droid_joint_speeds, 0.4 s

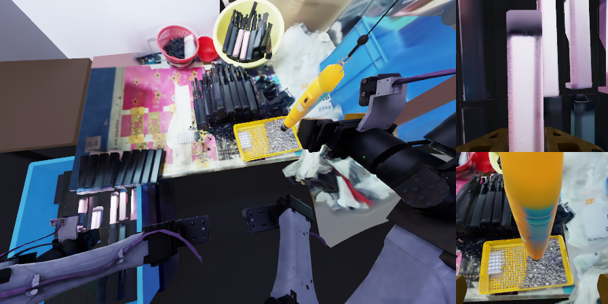R joints -41 39 65 -66 -32 -25, 188 -217 303, 84 -2 -54, -2 -100 1, 93. L joints 93 131 64 -27 22 92, 46 499 -117, 38 -5 -92, 2 -100 6, 22. Camera 51 36 565, 34 -12 -93, -16 -98 8

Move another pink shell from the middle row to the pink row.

[0.00, 0.00, 0.00, 0.00, 0.00, 0.00, 0.00, -0.23, 0.19, 0.14, 0.17, 0.00, -0.37, 0.88]
